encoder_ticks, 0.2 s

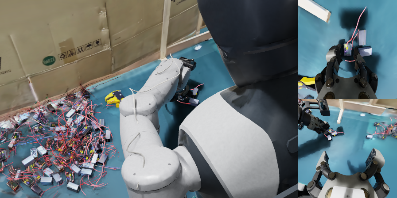R joints -109 -77 124 -132 -52 -28 62, 355 -349 169, 78 21 -60, 25 -97 -1, 121. L joints 18 -106 5 -34 18 -4 -44, 481 -161 21, 23 -36 -91, -84 -54 0, 35. Camera -280 410 1171, 55 -30 -78, -48 -88 0
813,1166,3454,544,1461,1730,2752,121,2251,845,2105,1660,2255,2002,1551,35

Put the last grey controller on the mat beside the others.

813,1166,3454,544,1461,1730,2752,121,2246,853,2103,1641,2255,2009,1544,36
